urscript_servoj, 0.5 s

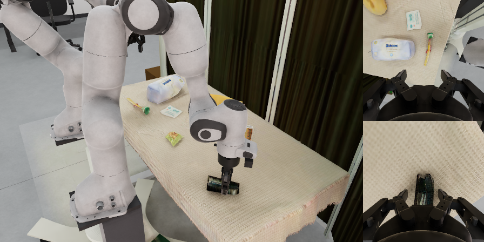R joints -12 11 -9 -156 8 167 -32, 365 -401 24, 0 0 -100, -66 -75 0, 75. L joints 13 -38 7 -155 5 117 45, 317 371 284, 0 0 -100, -96 -29 0, 85. Camera -134 -1005 777, 40 75 -53, 88 -47 0
servoj([-0.2057, 0.1974, -0.1505, -2.7197, 0.1398, 2.9076, -0.5560]) # right
rq_move(30) # right
servoj([0.2317, -0.6584, 0.1253, -2.7027, 0.0881, 2.0472, 0.7768]) # left
rq_move(1) # left

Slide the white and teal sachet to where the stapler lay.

servoj([-0.0943, -0.1143, -0.1124, -2.7716, -0.0253, 2.6558, -0.2580]) # right
